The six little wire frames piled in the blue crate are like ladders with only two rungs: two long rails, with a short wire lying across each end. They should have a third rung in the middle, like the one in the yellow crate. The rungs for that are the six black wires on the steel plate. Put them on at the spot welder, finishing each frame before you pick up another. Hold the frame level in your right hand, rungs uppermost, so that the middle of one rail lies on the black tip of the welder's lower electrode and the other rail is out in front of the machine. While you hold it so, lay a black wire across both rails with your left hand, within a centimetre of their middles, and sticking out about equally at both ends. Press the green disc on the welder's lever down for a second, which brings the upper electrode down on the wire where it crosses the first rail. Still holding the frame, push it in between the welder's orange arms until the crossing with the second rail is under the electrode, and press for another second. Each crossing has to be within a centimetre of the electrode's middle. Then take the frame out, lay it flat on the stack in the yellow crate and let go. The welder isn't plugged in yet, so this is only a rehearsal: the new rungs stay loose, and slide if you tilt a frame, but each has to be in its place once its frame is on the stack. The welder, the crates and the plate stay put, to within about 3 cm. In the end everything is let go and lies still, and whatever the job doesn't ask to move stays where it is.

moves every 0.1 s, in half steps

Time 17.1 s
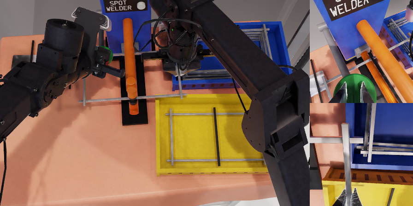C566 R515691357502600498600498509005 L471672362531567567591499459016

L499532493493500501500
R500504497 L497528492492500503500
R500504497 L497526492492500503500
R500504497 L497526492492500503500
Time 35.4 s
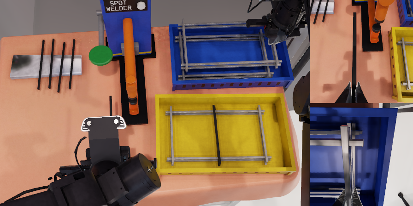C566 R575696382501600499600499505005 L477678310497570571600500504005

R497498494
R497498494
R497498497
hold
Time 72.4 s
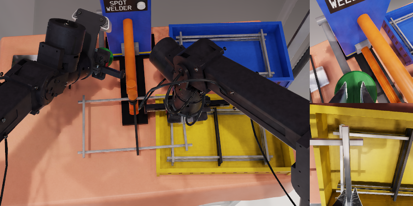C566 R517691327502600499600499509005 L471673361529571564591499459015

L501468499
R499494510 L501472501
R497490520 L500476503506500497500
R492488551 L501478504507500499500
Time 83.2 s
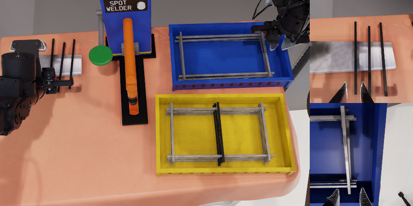C566 R577694378502600501600498503022 L432698362500570571600499501015

R504500513
hold
hold
hold
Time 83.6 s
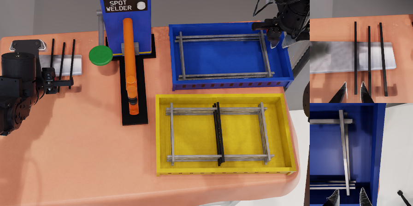C566 R577694378502600499600498503022 L432698362500570571600499501015

hold
R496508504 L500506506
R494514506 L499514510
R489530514 L497536520
R482542524 L497552528
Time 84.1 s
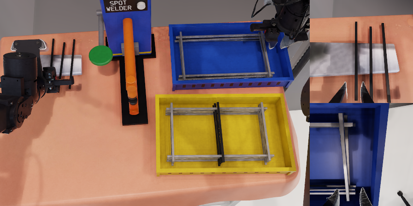C566 R577697380502600499600498504022 L432702364500570571600499502015

R483550520501498499500 L499556527
R487548513 L500550525
R496534510 L500540517
R499524507 L500534506
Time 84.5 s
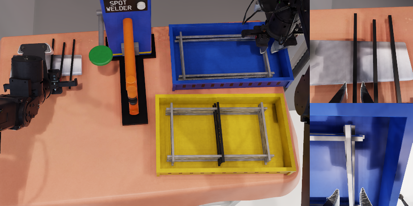C566 R574706382502600499600498506022 L431711368500570571600498502015

R500516503 L500526503
R500510503 L500522500
R500504503 L500514497
R500502503 L500508497
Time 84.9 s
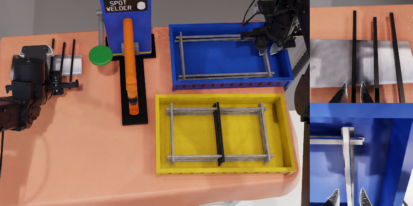C566 R574708382502600499600498506022 L431713369500569572600498502015

R500504503500502500478 L499506496499500501485
R500502503500502500478 L499506496499500501485
R500502500500502500491 L499506496
L501506496
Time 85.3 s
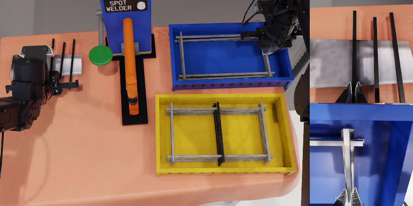C566 R574708382502600499600498505005 L431713369500569572600498502005

L500504497
L500504497
L500504497
L500504497
L500504497
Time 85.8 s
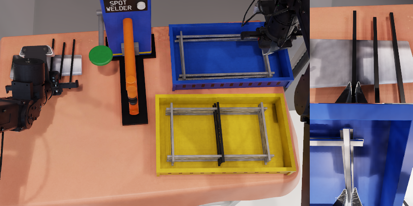C566 R574708382502600499600498505005 L431713369500569572600499501005

L500504497
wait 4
R500502500500500500514
R500504500500500500507
hold
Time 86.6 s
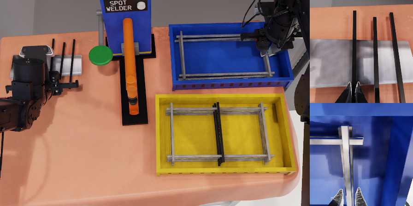C566 R574709382502600498600498504012 L431713369500569572600499501005

R500498503
R500496503501498499489
R500498503501498499489
hold
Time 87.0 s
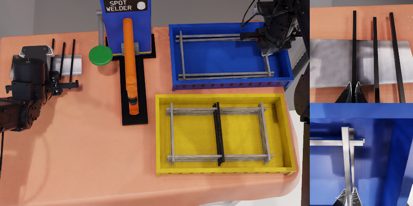C566 R574709382502600499600498505005 L431713369500569572600499501005

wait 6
R500494500
R500488500
R500478500
R497472497
R493476496497500506496
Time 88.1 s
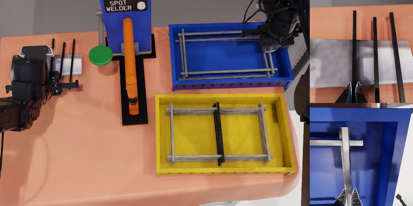C566 R575705383505600500600495505005 L431713369500569572600499501005

R491482494497500506496
R491492494497500506496
R490500493497500506496
R490500496499500507496
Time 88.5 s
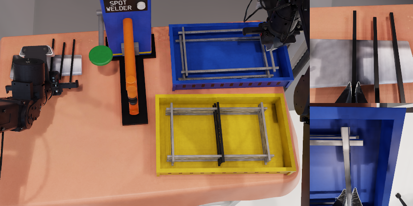C566 R575703382505600499600495505005 L431713369500569572600499501005

R492502497499500507496
R490498499500500506496
R492498500500500506496
R492498500
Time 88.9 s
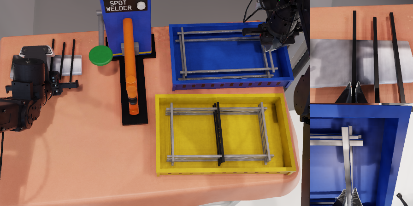C566 R575703382503600499600497505005 L431713369500569572600499501005

R494498500
hold
hold
hold
R500494500 L500494500
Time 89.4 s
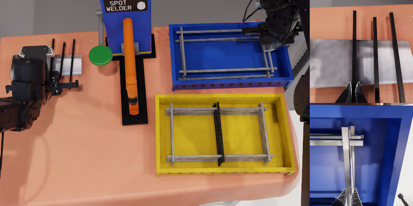C566 R574703382502600499600498505005 L431713369500569572600499501005

R500490500 L501488501
R500470494 L501470501
R499450487 L501452501
R496454453 L507428493
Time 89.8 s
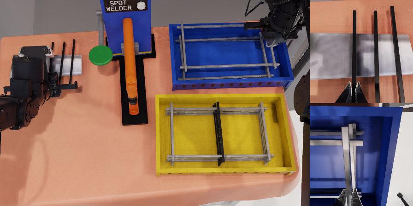C566 R574697380502600498600498505005 L431711365500574568600499501005

R493468419 L513404490510500499497
R488478395503498500496 L524396470516498499497
R483482387508498500496 L531406446513496499497
R483486378507498501496 L535412431510494499497
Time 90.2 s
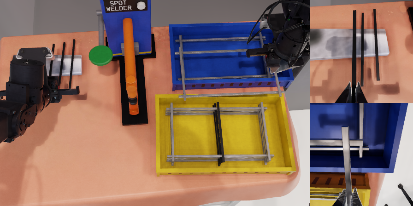C566 R572692357502600497600498506005 L437698355500574568600500500005

R484488377506498500496 L535408428511494497497
R483490376 L539410424511492497497
R480492373 L544418422511492497497
R459492386 L554432421510492499497
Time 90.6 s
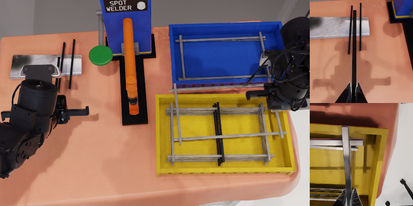C566 R568689334502600498600499508005 L444686339499573568600500501005

R436494397503500500496 L561444422508492497497
R401498432 L572460425510492496497
R380500462 L579474429511490494497
R367502489 L585490440510490493497
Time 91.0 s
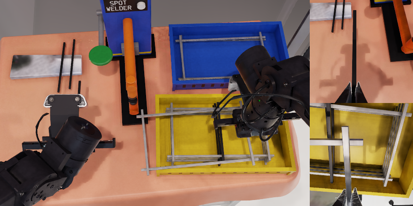C566 R547688318501600499599499511005 L460683319498574568600503500005

R367502506501508499496 L588498449511490491497
R373502512501508499496 L582498463513490490497
R380504510501506499496 L572494473513490490497
R417504507500506497496 L551488489513490490497
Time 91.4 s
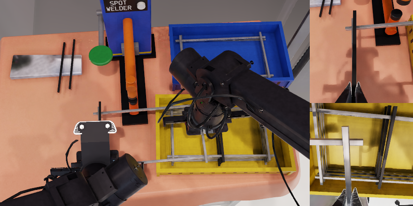C566 R524688320503600500599497510005 L472687310494572569600506503005

R434504504 L552486493508498483497
R475502503 L527480507510494487497
R493502504 L517480511510496490497
L513478513508496491497
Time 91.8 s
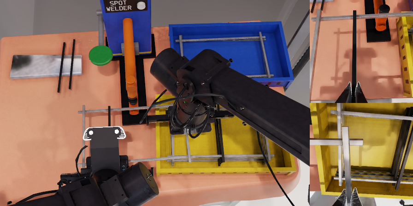C566 R518688320502600499600499509005 L475687308495572569600504503005

R500504503 L513478513508498491497
R500504503 L513480513508498491497
R500504503 L513480513510498490497
R500504503 L511480511508498491497
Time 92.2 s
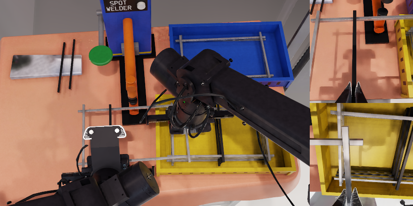C566 R518688320502600499600499508005 L476686309496571570600501504005

L509486508506498494497
L504492504
L501496501
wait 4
R499500513 L510504510
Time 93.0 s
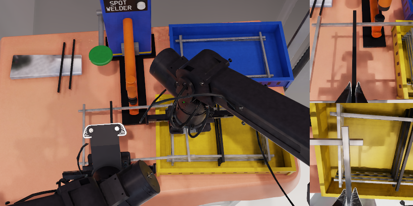C566 R518688321502600500600498508005 L477685310497570571600499504005

R497500525499498501496 L521510518
R497498534 L540518531
R499498533 L550524538500500500497
R497500517 L550520535
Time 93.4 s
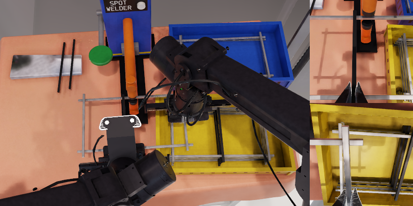C566 R517689327502600500600498508005 L485688315497569572600499506005

R500504503 L544514527
R500512497 L524514513
R500518497 L508518503
R499514499 L501516499
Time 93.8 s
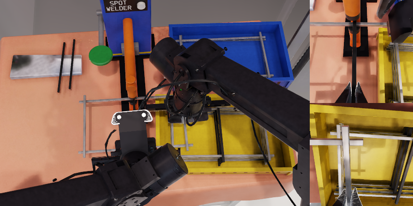C566 R517690327502600500600498508005 L489689318497569572600498506005

R497504500 L499516499
L499512499
L499510499
L499508499497500503514
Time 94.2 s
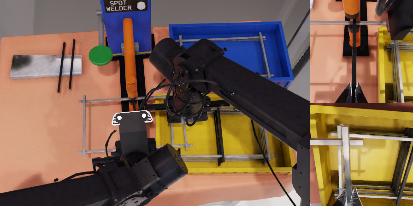C566 R517691327502600500600498508005 L489690318497569572600498506006

L499506499497500503512
L497506497497502503508
L499504499
L499504499
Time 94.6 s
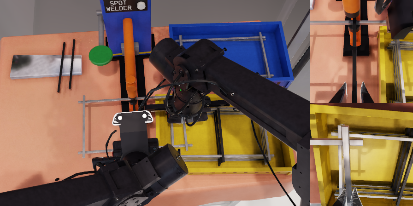C566 R517691327502600500600498508005 L489691318497569572600499506016

hold
L500502497
hold
hold
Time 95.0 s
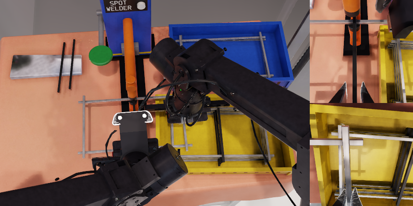C566 R517691327502600499600498509005 L489691318497569572600499505016

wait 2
L500484500
L500468500
L476444499501508499500
L449430494500514497500
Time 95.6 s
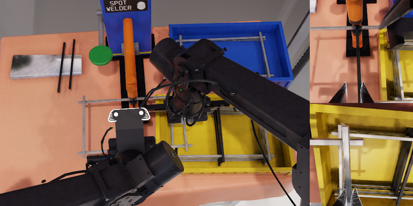C566 R517691327502600499600499509005 L486684318500570572600498502016

L435418514500526500500
L438414534500538503500
L456436572501540504500
L476460598501538504500
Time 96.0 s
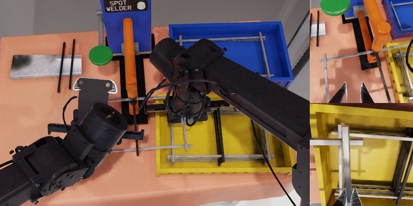C566 R517691327502600499600499509005 L474671327512571570599499484016

L489474622503536503500
L492474636506534500500
L493474629506532500500
L495474619504530499500
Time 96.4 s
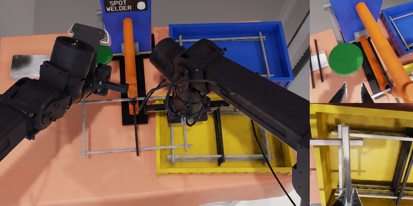C566 R517691327502600499600499509005 L471668352523571567595499467016

L500496582504524499500
L502520547503516497500
L509528520503510497500
L509524511504504496500
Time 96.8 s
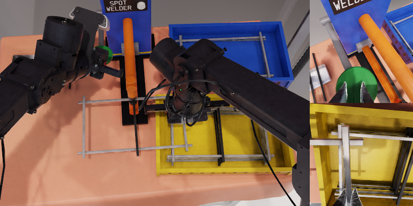C566 R517691327502600499600499509005 L470671360529570565592499460016

L506526508
L503538503
L503532500
L501524496
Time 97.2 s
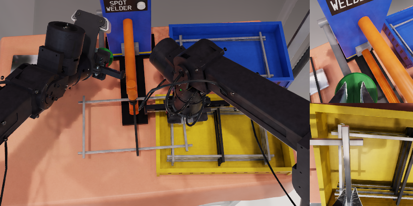C566 R517691327502600499600499509005 L471674361530568567592499460016

L501518496
L501516496
L501516496
L500516494
L500514494
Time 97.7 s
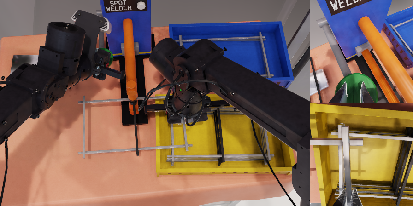C566 R517691327502600499600499509005 L471674362530567567592499460016

L501514493
L500514494
L500512494
L500512494
L500512494
L501490493
L500470492
L499468493
L500470497
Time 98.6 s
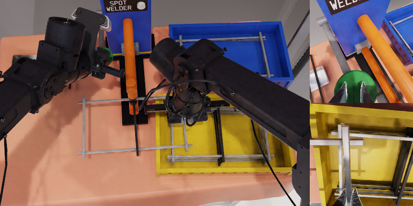C566 R517691327502600499600499509005 L471673361530570565591499459016

R500494511 L500474500
R499490521 L500478500
R494488548 L500482500
R490488569 L501482501
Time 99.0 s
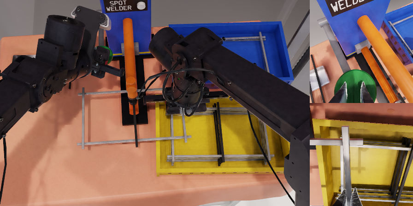C566 R516689334502600499600498508005 L471671361529571564591499459016

R490490581 L501482501
R490492581 L501482501
R493494578 L500486503
R493494575 L500488503
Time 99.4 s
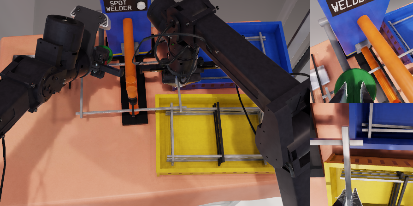C566 R514689351502600500600498508005 L471671360529571564591499459016

R497494554 L501488504
R499496533 L501490504
R497496511 L501490504
R496498501 L501490504
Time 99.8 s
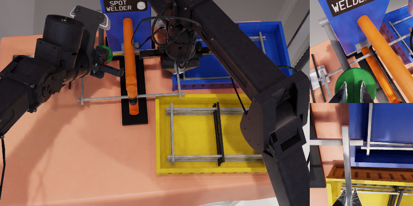C566 R514688357502600499600498508005 L470671360529571564591499459016

R497498497 L501492504
R497496500 L501494504
R497498500
R497498500
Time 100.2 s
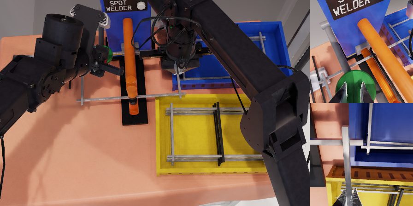C566 R514688357502600498600498508005 L471670361530570565591499459016

hold
hold
hold
R499506501
R499516501
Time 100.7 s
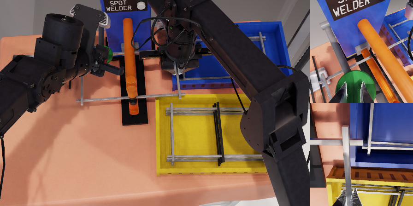C566 R514690357502600498600498509005 L471670361530570565591499459016

R499514501 L500514500
R499508501 L503528500
L501540499
R501498501 L500544500
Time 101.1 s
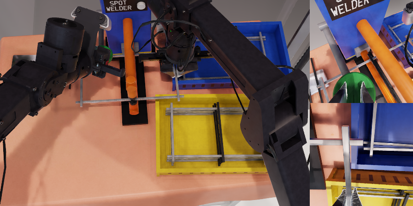C566 R513692356501600497600500509005 L471671361531568567591499459016

R503496503 L497538497
R501496501 L496534493493500504500
R501496501 L494532489492500506500
R503498503 L494530489490500504500
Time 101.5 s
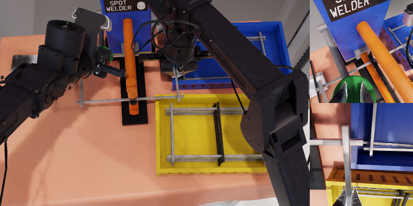C566 R513691357501600498600499509005 L472672362531566568591499459016

L496530490490500504500
L494530489490500504500
L494526489492500503500
L496522490493500504500
